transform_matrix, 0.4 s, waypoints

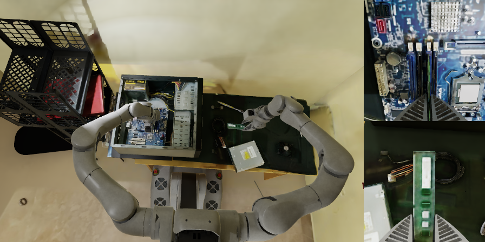R 494 -300 148, 0 25 -97, 100 6 1, 28. L 556 228 50, 28 -3 -96, 2 100 -2, 2. Camera 51 58 1377, 35 0 -94, 4 -100 2
right matrix: -0.058 0.998 -0.003 0.494 0.965 0.057 0.255 -0.300 0.255 0.011 -0.967 0.148; gripper: 0.028
left matrix: -0.961 0.022 0.275 0.556 0.015 1.000 -0.027 0.228 -0.276 -0.022 -0.961 0.050; gripper: 0.002

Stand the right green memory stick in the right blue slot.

right matrix: -0.497 0.868 0.004 0.497 0.773 0.440 0.456 -0.231 0.394 0.230 -0.890 0.217; gripper: 0.023
left matrix: -0.961 0.021 0.275 0.556 0.014 0.999 -0.029 0.228 -0.275 -0.024 -0.961 0.050; gripper: 0.000
